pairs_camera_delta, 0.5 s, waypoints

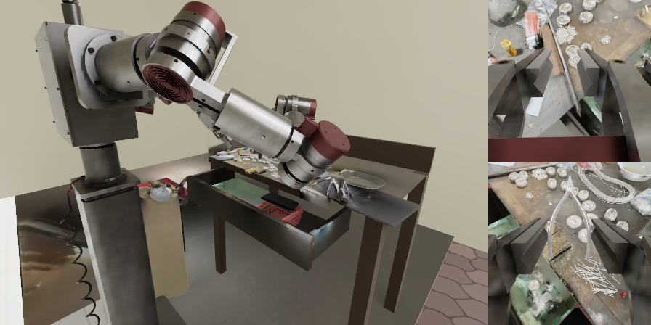R 94 -29 1022, -2 38 92, 100 -3 4, 43. L -76 -93 1214, 63 72 29, 3 35 -94, 26. Camera 517, -1 -95 -31

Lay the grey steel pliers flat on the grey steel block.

R: position x=+165 y=+27 z=-73 rotation rx=-0.3 ry=-9.6 rz=-2.3 grip=-14 | L: position x=+22 y=+34 z=+1 rotation rx=-1.6 ry=+32.9 rz=+3.2 grip=+1
